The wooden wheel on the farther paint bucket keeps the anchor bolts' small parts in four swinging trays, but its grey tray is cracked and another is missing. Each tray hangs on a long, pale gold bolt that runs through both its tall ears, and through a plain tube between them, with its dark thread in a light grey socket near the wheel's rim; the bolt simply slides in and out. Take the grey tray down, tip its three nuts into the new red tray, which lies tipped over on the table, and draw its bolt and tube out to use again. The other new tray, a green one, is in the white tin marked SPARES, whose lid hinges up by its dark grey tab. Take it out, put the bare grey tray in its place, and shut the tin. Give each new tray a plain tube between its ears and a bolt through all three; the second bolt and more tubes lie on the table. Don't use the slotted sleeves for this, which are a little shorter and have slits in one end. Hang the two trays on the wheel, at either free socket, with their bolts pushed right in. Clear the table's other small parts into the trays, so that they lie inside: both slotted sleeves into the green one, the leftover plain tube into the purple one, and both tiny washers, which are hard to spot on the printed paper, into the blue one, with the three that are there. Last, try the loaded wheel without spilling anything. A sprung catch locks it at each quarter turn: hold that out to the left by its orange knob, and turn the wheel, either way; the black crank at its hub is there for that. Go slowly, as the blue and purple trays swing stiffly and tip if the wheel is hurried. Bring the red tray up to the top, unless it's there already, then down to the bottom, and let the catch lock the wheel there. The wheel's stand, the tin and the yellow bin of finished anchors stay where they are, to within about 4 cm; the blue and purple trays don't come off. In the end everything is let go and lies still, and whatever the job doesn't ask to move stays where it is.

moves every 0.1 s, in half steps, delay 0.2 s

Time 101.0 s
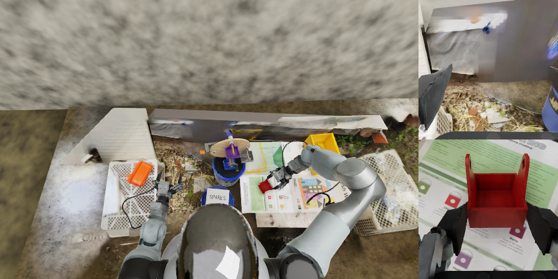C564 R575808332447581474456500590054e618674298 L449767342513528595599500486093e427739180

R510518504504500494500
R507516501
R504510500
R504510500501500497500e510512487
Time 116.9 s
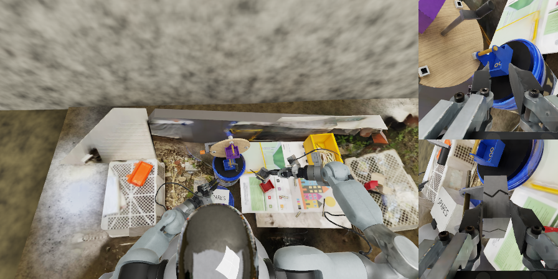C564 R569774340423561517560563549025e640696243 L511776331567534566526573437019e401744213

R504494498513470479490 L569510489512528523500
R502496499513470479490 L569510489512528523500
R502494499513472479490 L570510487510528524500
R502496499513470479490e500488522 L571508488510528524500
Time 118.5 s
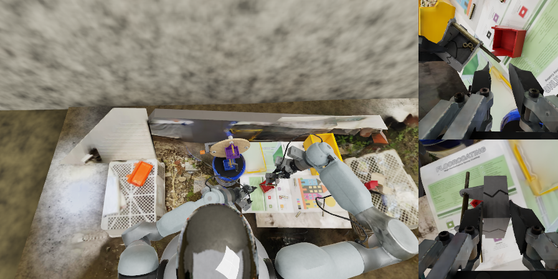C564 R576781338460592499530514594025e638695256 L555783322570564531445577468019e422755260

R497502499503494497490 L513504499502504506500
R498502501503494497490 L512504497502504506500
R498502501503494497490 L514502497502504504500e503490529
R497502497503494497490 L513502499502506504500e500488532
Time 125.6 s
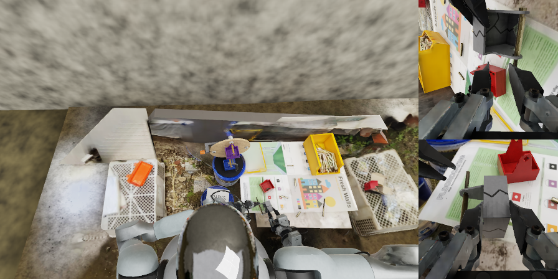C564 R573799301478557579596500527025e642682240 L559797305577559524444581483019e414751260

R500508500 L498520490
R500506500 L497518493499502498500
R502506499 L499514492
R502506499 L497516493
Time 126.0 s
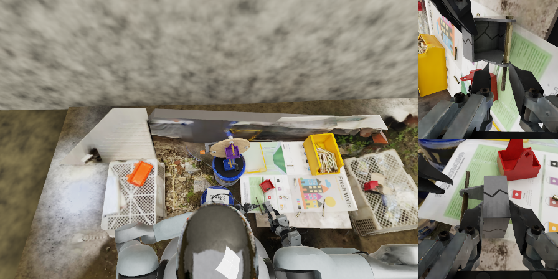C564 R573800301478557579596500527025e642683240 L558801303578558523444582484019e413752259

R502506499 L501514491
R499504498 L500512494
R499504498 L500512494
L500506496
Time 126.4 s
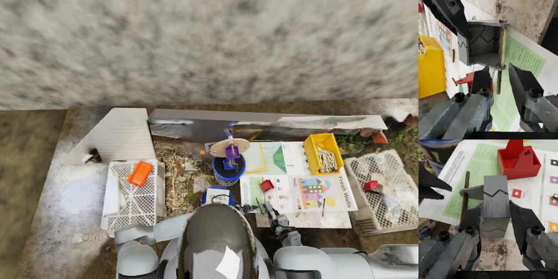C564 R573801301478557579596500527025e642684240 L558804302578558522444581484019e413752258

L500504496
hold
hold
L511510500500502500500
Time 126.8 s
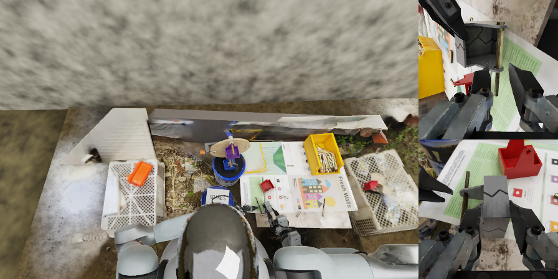C564 R573801301477557579596501527025e642684240 L558805302578558522444581484019e413752258

L519518503
L519520505
L515516505
L512512504
L512508504
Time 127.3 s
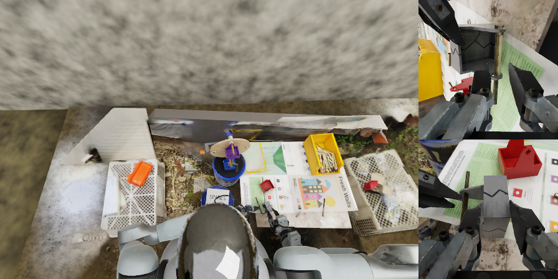C564 R573801301477557579596501527025e642684240 L561808302578558522444581484019e416753259

L508506503
L510504503
L512506504
L513506505
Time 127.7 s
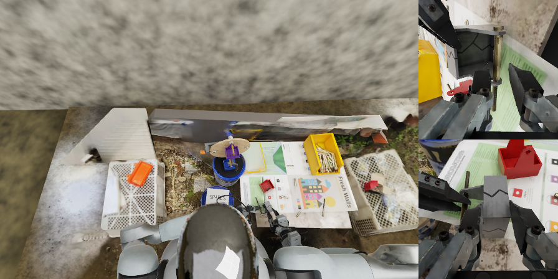C564 R573801301477557579596501527025e642684240 L563809303578558522444581484019e418754259

L506504504
hold
hold
hold
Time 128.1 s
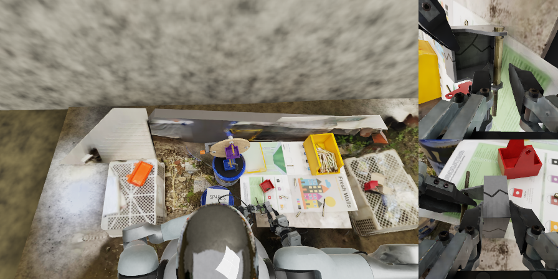C564 R573801301477557579596501527025e642684240 L564811303578558522444581484019e419754259

R500502500499500498514 L503500501502502499481
R500502500499500498511 L502500499502502499481
R501500502500500500509 L500500500500500500488
R499496503 L500500500500500500493
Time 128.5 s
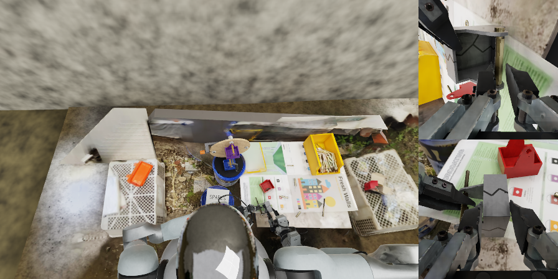C564 R573802301478557579596500527030e642684240 L564810303579558522444582485010e419754260

R499496503 L500500500500500500493
R497494503 L500498500500500500493
R499496503
R499496503
R497494503
R496494502
R496494502
R496494502
R496494502
R497494503
R499496503
R499496503
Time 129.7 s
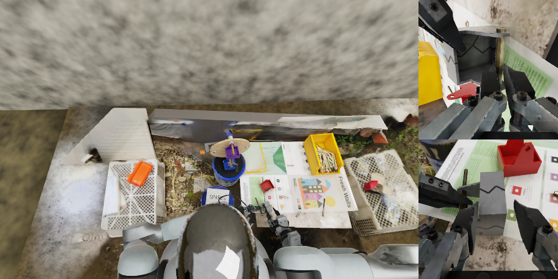C564 R573802301478557579596500527035e642684240 L565810303579558522444582485008e419754260

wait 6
R505484481
R512470461500498500500
R517478463490490491500
R518490482485480485500
R517488504487476484500
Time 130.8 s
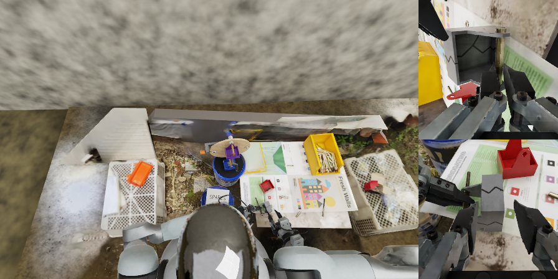C564 R574798297477558578596499529035e642679239 L565810303579558522444582485008e419754260

R519492510488474481500
R517492515487472479500
R519492514485472480500
R518490517485472480500
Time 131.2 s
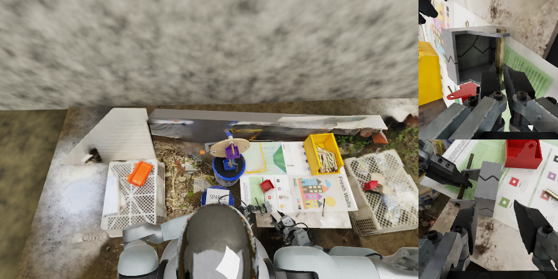C564 R578797295471571564587491549035e642664237 L565810303579558522444582485008e419754260

R519492516485472480500
R518494517487474479500
R519498514487474479500
R514502514486472482500
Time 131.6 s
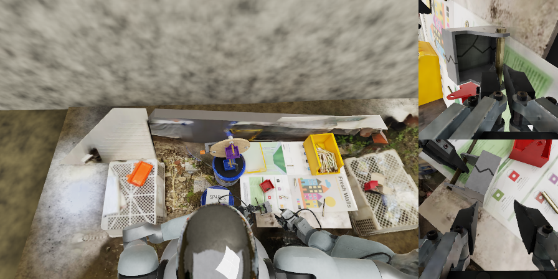C564 R582797297471582549573486567035e640657234 L565810303579558522444582485008e419754260

R518504517485472480500
R523510519487472479500
R518512518488472481500e506524515
R519516516485472480500e507532517
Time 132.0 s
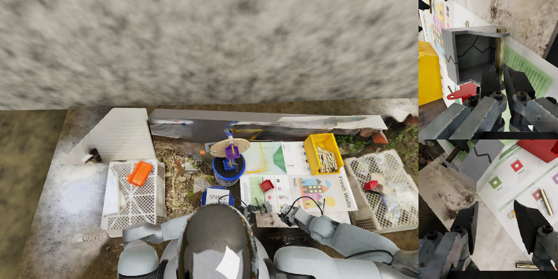C564 R584798298473590535558486580035e640656233 L564810303579558522444582485008e419754260

R519518514485472480500
R519520516485474480500
R521524515485474480500
R511514515494484490500
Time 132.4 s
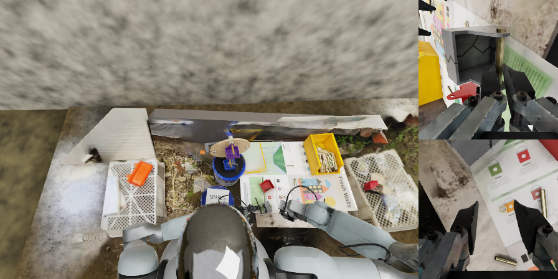C564 R588801299481596519537489592035e641663236 L564810303579558522444582485008e419754260

R508512514494488491500
R514514507490484487500
R510514513491484489500
R506508510495492493500
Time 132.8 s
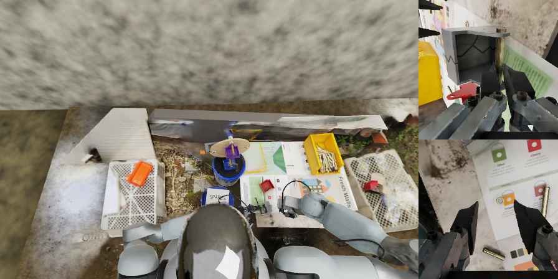C564 R590805300489599510523493597035e642672238 L564810303579558522444582485008e419754260

R506508509498494494500
R507508506495492493500
R507510506495490493500
R507510508495490493500
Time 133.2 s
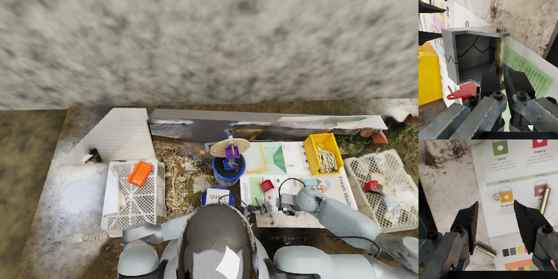C564 R592806301494600505515496599035e642679240 L564810303579558522444582485008e419754260

R509510505494490491500
R505508507496494495500
R502504504
R503504501
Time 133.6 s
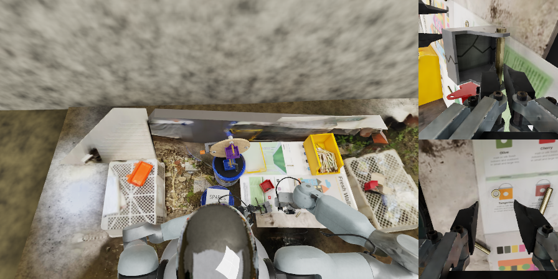C564 R593808302499600501507499600035e642684242 L564810303579558522444582485008e419754260

hold
hold
R502516499500500500484
R502528499500500500484
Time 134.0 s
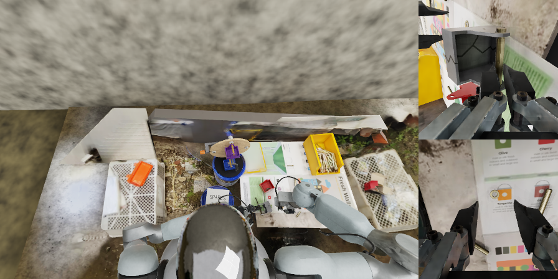C564 R593808303499600500507500600035e642686242 L564810303579558522444582485008e419754260

R501530497499500498487
R501526497499500498495
R501518497
R504514498
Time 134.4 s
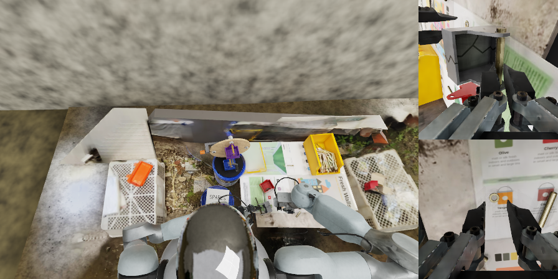C564 R593813303499600500507500600020e641688243 L564810303579558522444582485008e419754260

R502514499
R501514497
R501514497
R502510499
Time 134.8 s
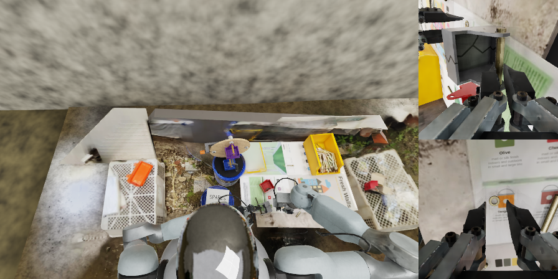C564 R593815303499600500507500600020e641690244 L564810303579558522444582485008e419754260

R500510500
R501512497
R501508497
R501508497
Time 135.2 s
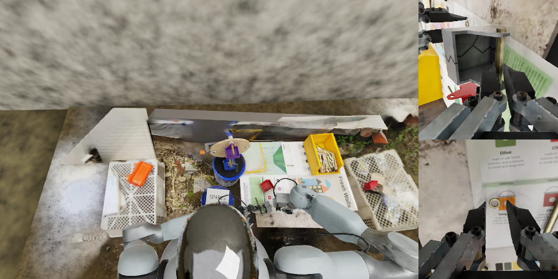C564 R593816303500600500507500600019e641691244 L564810303579558522444582485008e419754260

R501508497
R501508497
R501508497
R500508496
R500508496
R501508497
R501508497
R501508497
R500508496
R500508496
R501508497
R501508497500500500489
R500508496500500500489
R500506496500502500492
R500504496
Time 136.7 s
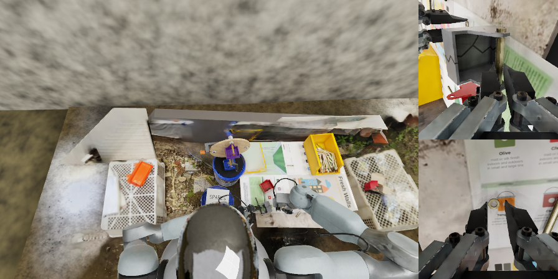C564 R593816303499600501507499600013e641691244 L564810303579558522444582485008e419754260

R500504496
R500504496
R500504496
R500504496
R500504496
R500504496
R500504496
R500504496
R500504496
R500504496
R500504496
R500504496
R500504496
R500504496
R500504496
R498480496
R496454500501498502500
R480450519504494505500
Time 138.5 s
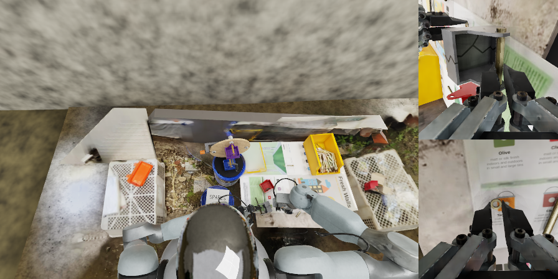C564 R593816302499600500508500600010e641690244 L564810303579558522444582485008e419754260

R465460536506490509500
R453468543507488512500
R449468551510488513500
R449468549510488513500
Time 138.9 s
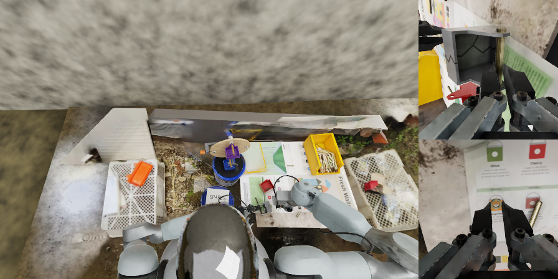C564 R589808306495600502503498600010e641688243 L564810303579558522444582485008e419754260

R448468547510488513500
R448468547509488511500
R448468547509488511500
R448470552512488513500
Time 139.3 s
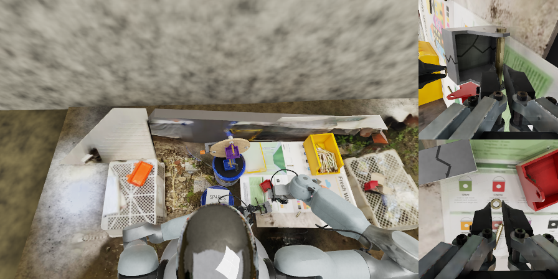C564 R578801317485599508494491599010e641691246 L564810303579558522444582485008e419754260

R448472553512488513500
R449476551510488513500e489540515
R450478553510486513500e487544516
R449484551510488513500
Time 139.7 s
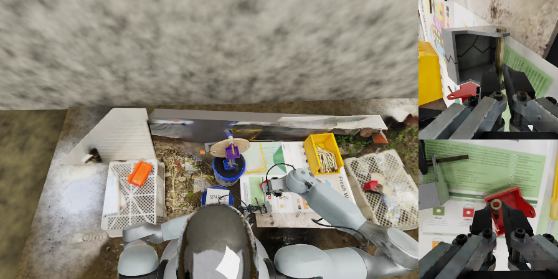C564 R567795327475596513485483597010e639696249 L564810303579558522444582485008e419754260

R449484551509488511500
R450486553510488513500
R450488557510488513500
R451492555510488513500
